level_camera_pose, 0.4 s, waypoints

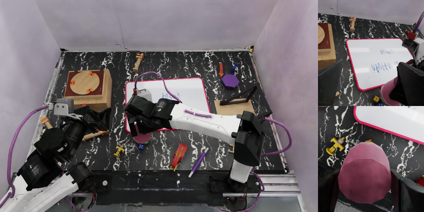R -60 777 353, -32 86 40, 91 16 37, 73. L -208 627 358, 26 3 96, 92 -32 -24, 91. Camera 930, 1 86 51, 100 -1 0
R485694338468586540591516537073 L448657340526503596592468476091

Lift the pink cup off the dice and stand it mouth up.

R488676336446580526579538549032 L457652335547488588581466452091
